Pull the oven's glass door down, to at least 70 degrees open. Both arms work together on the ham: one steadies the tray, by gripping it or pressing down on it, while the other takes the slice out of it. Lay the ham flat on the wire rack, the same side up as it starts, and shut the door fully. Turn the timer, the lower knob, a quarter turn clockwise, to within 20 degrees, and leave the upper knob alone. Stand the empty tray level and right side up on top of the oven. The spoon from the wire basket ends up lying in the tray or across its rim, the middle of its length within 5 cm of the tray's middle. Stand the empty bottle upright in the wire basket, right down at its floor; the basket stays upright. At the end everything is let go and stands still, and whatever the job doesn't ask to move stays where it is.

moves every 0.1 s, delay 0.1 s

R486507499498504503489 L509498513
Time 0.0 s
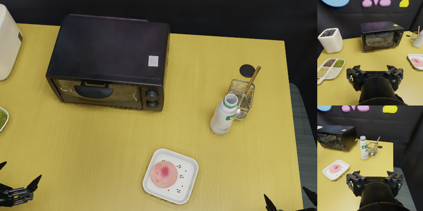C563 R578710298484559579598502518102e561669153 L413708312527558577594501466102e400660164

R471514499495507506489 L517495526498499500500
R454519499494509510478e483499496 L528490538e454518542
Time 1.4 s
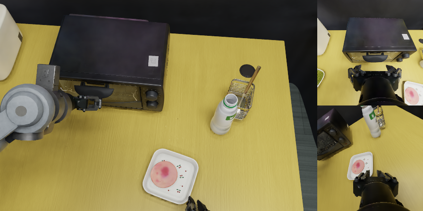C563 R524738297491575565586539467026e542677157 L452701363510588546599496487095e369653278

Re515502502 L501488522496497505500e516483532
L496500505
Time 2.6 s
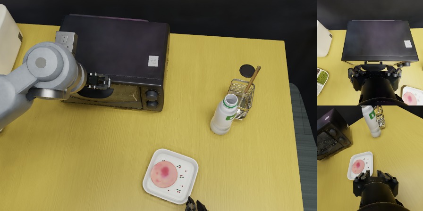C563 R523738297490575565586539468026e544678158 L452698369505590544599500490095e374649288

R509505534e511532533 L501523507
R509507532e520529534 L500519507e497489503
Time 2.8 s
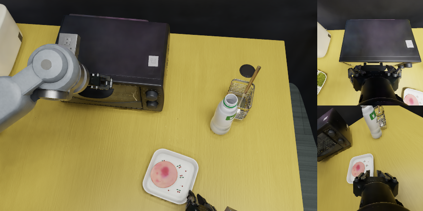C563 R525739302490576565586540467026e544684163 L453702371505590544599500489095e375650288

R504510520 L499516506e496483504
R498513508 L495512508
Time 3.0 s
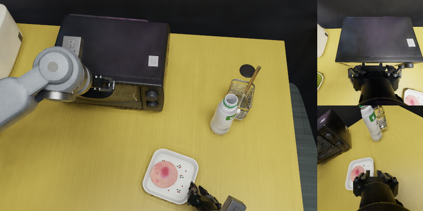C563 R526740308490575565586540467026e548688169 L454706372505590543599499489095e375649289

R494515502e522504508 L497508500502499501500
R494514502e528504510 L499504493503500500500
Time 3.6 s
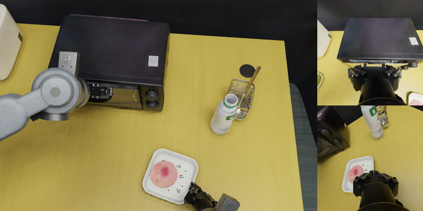C563 R524746310490575565586540467004e559691174 L451709368505583555600500491095e368643283

L500520464508502500500
L501522465508501499500
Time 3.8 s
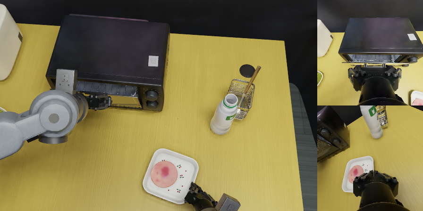C563 R525746310490575565586539468004e562691175 L451711364505580560600501491095e365643279

Re527499510 L501526465507501499500
Re535499514 L501527467508501499500
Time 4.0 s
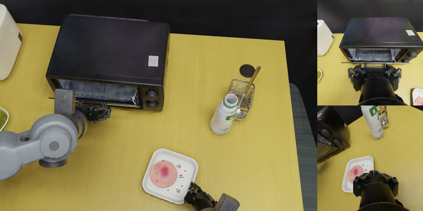C563 R524746310490575565586540467004e565691176 L450715357506574567600501491095e362644273

L501529470508501499500
L501531471507501499500
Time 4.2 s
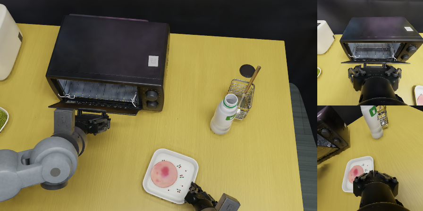C563 R525746310490575565586539468004e568690177 L450719353507568573600501490095e361646270

Re521498510 L500531475507501499500
Re525498512 L499532479507501499500
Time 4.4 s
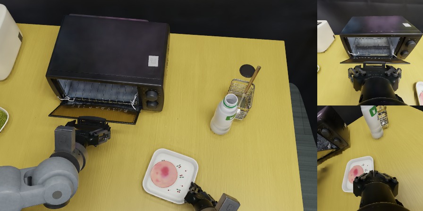C563 R524746310490575565586539467004e570690178 L450724349508563577599500490095e360648267

L498532483507500499500
L498531486507500499500e504521489
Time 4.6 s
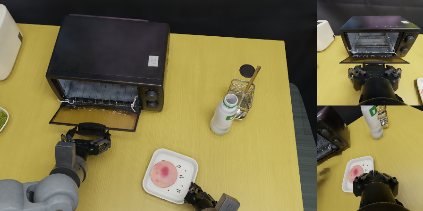C563 R524746310490575565586539468004e573690179 L450729346509558581599500490095e361651265

L498529489506500500500e505521490
Re516498509 L498527492505500500500
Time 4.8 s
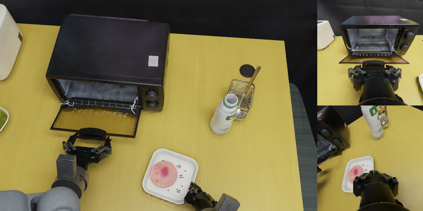C563 R524746310490575565586539468004e574690179 L450733345509554584599500489095e361654264

Re516498509 L498522495504500500500
L497519496503500500500
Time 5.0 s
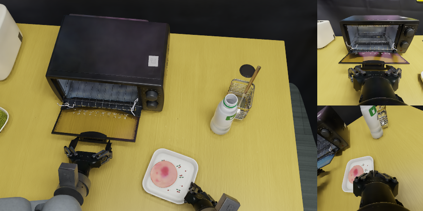C563 R525746310490575565586539468004e576690181 L450738344510550586599500489095e363658263

L497505487
L496494478
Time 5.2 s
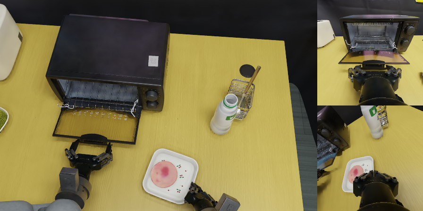C563 R525746310490575565586539468004e577690181 L449740342509548587599500489095e363658262

L502488473498503500500
Re511499506 L507486475498506500500
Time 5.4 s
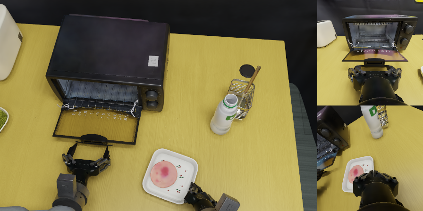C563 R524746310490575565586539468004e578690182 L449738337510549586599501488095e361656261

Re511499507 L518491480497515502500
L526497484496523503500e488478489
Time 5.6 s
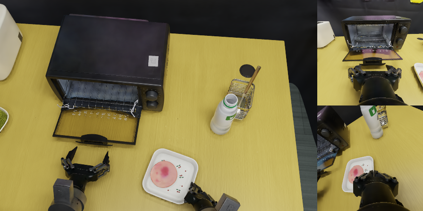C563 R524746310490575565586539468004e579689182 L451736333515551585598501482095e359653259

L526498489497524504500e488477490
L525498490497524504500
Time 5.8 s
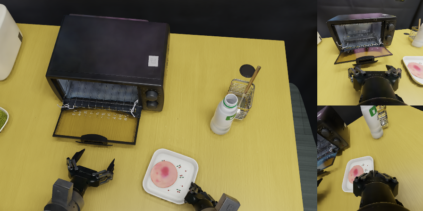C563 R525746310490575565586539468004e579689183 L457736330528554579593503465095e357649258

L527497490497525503500
L525498490497525504500
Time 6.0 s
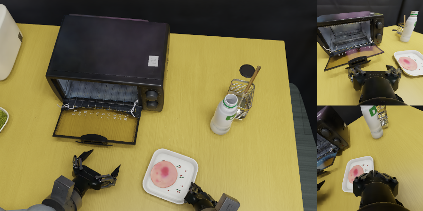C563 R524746310490575565586539468004e580689183 L465736327544558569583504444095e355644257

L525500490497524504500
L524499491497524504500
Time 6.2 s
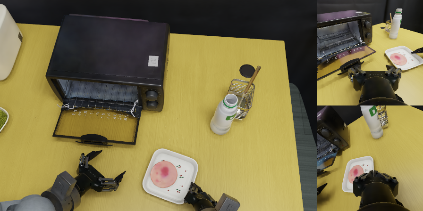C563 R524746310490575565586539468004e580689183 L471736323554561558571504429095e355641258

L524499492497524504500
Re506499504 L524498494497524504500
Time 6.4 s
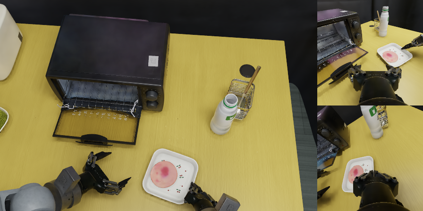C563 R524746310490575565586539468004e580689183 L475737321560563548560504420095e355641259

Re506499504 L526498493497525504495e507511512
L525498494497525504495e510515516
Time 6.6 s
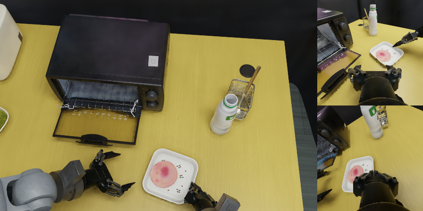C563 R524746310490575565586539468004e581689183 L480737318566567535544503410094e356642261

L523499494497522503500
L521499496498520503500
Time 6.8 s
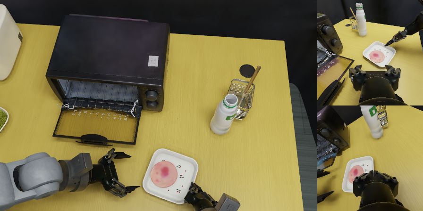C563 R524746310490575565586539468004e581689184 L487736315570570517523501403091e359646266

L511500499499511502500
L502501502
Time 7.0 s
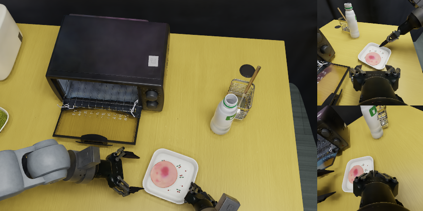C563 R524746310490575565586539468004e581689184 L490736314570570511515500401091e361647269

L498502500
hold
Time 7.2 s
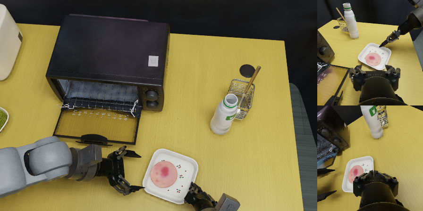C563 R524746310490575565586539468004e581689184 L490736314570571510514500401091e361647270

hold
L512508501
L525515503
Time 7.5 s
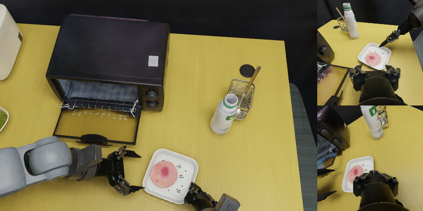C563 R524746310490575565586539468004e581689184 L491737315570571510514501401091e363649272

L521512500
L518513502
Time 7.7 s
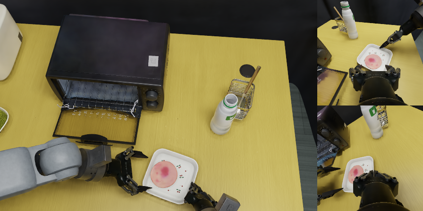C563 R524746310490575565586539468004e581689184 L496739315570571510513500401091e365652274

L524518505
L521513501
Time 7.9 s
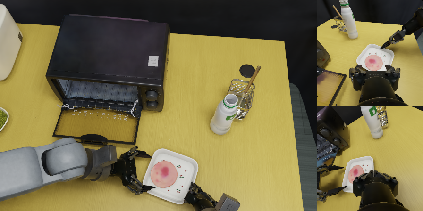C563 R524746310490575565586539468004e581689184 L500742316570571510514500401091e368655276

L509513501
L506516502
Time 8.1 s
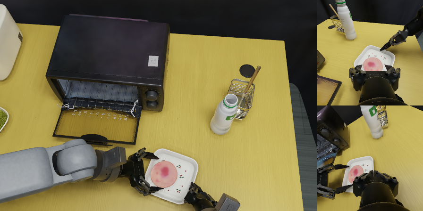C563 R524746310490575565586539468004e581689184 L504745316570571510513500401091e371658278

L506513499
L502508500
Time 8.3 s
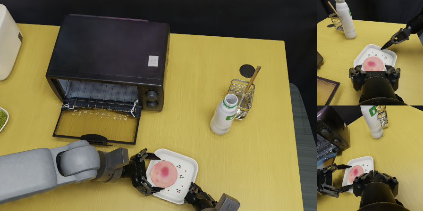C563 R524746310490575565586539468004e581689184 L505748316570571509513500401091e373660279

L500506501
L499507500
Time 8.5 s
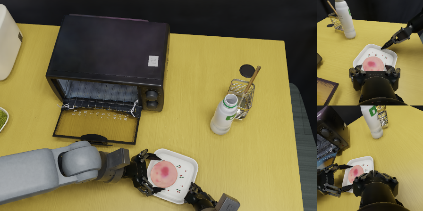C563 R524746310490575565586539468004e581689184 L506748316570571510513500401091e373660279

L498506500500500500492
L497506499500500501492
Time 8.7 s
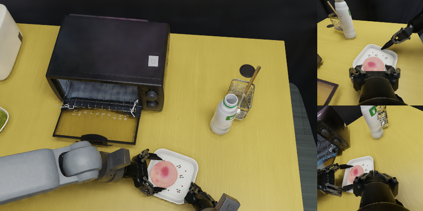C563 R524746310490575565586539468004e581689184 L506748316571570510513501401089e374661279

L496506499499499501484
L497506498499499501485
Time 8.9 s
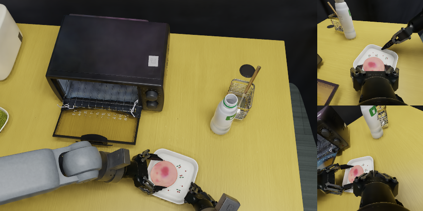C563 R524746310490575565586539468004e581689184 L506748316571570510513501401084e374661279

L496506498499500501488
L496506498499500501492
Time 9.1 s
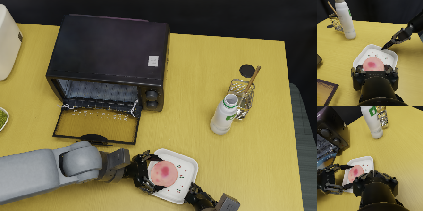C563 R525746310490575565586539468004e581689184 L506748316571570510513500401082e374661279

L496506499499500502492
L497500499499499502492
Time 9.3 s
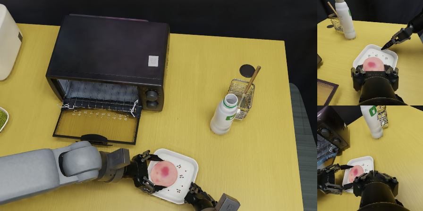C563 R525746310490575565586539468004e581689184 L506748316571570510513500401082e374661279

L498494499
L498481499
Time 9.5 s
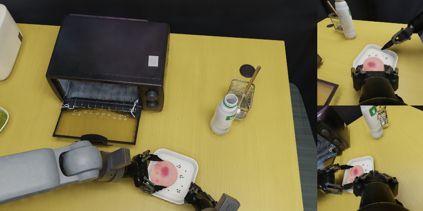C563 R524746310490575565586539468004e581689184 L506748316570571509514500401082e373660279

L499470501
L501467501
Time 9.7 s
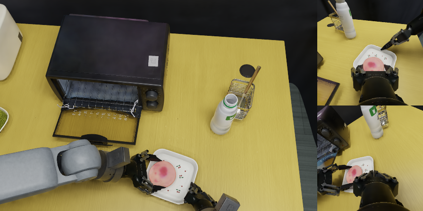C563 R524746310490575565586539468004e581689184 L505745316569572509514499401082e372659279

L501471499
L501483499
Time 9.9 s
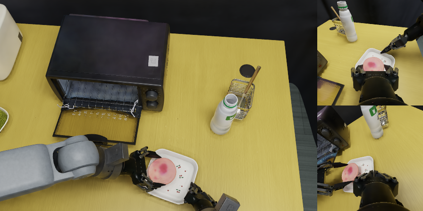C563 R524746310490575565586539468004e581689184 L505739316569571510514500401082e371657279

L502492500
L501498499
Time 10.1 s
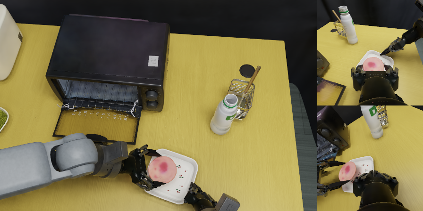C563 R524746310490575565586539468004e581689184 L505736316570571510514500401082e370656279

hold
hold
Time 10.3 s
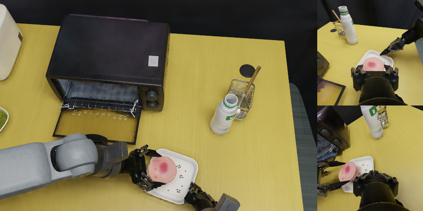C563 R524746310490575565586539468004e581689184 L505735316570571510514500401082e370655278

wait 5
L488494509501492500490
L476488518501483500490
L467484521500477500490
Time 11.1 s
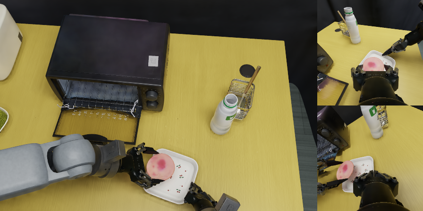C563 R524746310490575565586539468004e581689184 L500733321568571519527501404082e367654275

L466481521500475499490
R500485500 L465481522500475499490
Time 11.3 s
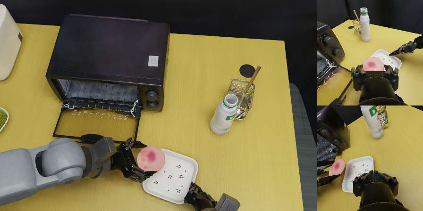C563 R524746310490575565586539468004e581689184 L494731325564571529540500408082e364652271

R500469500 L465481522500475500490
R495452508501499501496 L465480524500474500490
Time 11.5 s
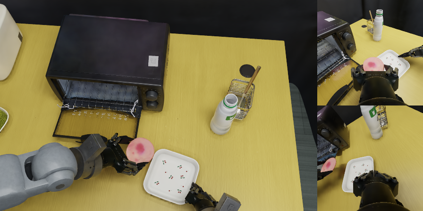C563 R525741309491576564587538467004e581690184 L484726332555571543561500421082e360650266

R493445515501498501496 L466479524500474499490
R491441524502497501496e497519540 L465480524501474499490e496493496
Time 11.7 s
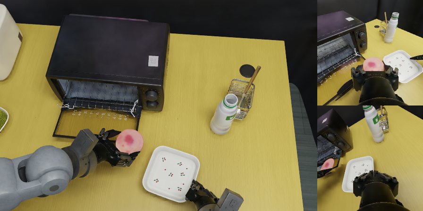C563 R524734310490577563587537468004e580691187 L478723336548571551572500431082e359649264

R491442527503497501496e499521552 L464482524501475500490e499496500
R491442528503496500496 L464489525500475500490
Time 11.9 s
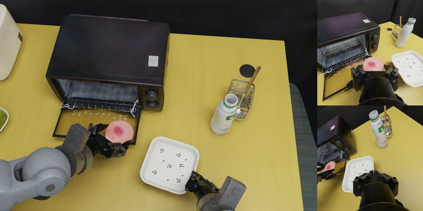C563 R523724314489577563587538469004e579695195 L470720342538571559584500446082e359648263

R489443527502496501496 L464494527501474499490
R490443529503497502496e567472612 L467504528500476499490
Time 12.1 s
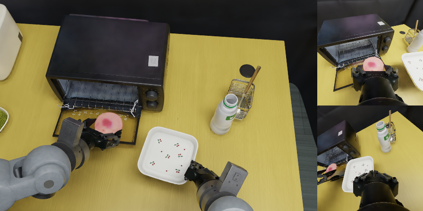C563 R522714319488577562588537472004e579699207 L462717347526571566593500463082e359649264

R491445530503497501496e619418642 L469510529500479500490
R502456534502496495496e598403627 L480512536500486500490
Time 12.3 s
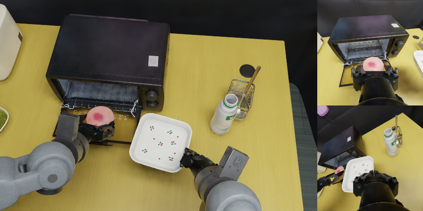C563 R517703324482575563587542474004e588695226 L456718353515571569598500479082e361652265

R501461540501496495496e547422593 L491514540500492500490
R497472549502497497496 L497513545500496500490e519522516
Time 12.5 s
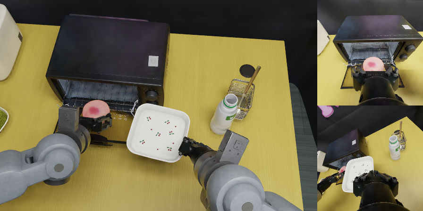C563 R516695330482576562589540477004e605679248 L453721360509571570599500487082e364656268

R489483551502497499496 L500514546e520520516
R484496551500497500496e487486537 L499514545
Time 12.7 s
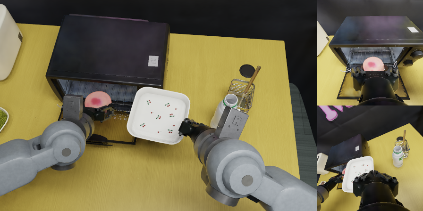C563 R515690342481575563590539480004e606671261 L454724371508571570599499489082e369660272

R483500554500497500496e488482536 L499513544
R486503555500497499496 L499512530
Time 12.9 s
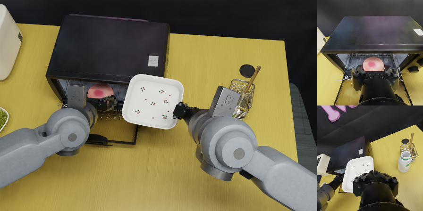C563 R512689350480575563590539482004e603669267 L454725378508571570599499489082e372662275

R484504554 L498512517
R484504554499498500496 L499513508
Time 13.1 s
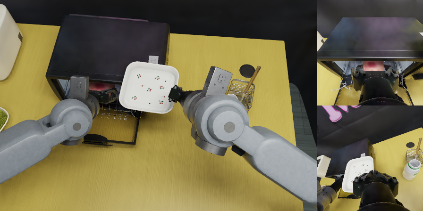C563 R509690361479575562591539484004e600667273 L454727383508571570599499490082e374664277

R483503555500497500496e480486530 L500512507
R485503555500497500496e480483529 L500508503500500500514
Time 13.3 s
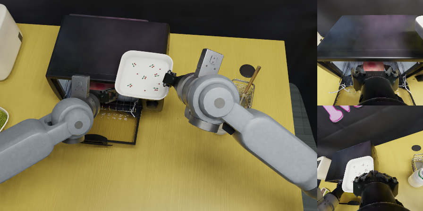C563 R506690372477575562591539486004e595665279 L454730385508571570599500490082e375664278

R486503553499497500496 L500503501500500500513
R489503543 L501501500500500500510e499493505
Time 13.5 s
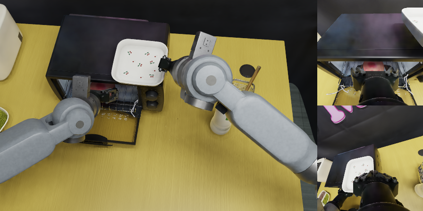C563 R502691385475575561591539489004e590662286 L454731385508571570599500490091e376664278

R492502534500499500496 Le498493505
R495502517 L499492494
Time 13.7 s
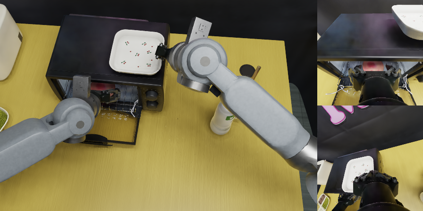C563 R500691391475575561591539490004e587661289 L455731385508571570599499490093e375663279

R499501506e502488506 L498484488
Re506487504 L501481472502502500492
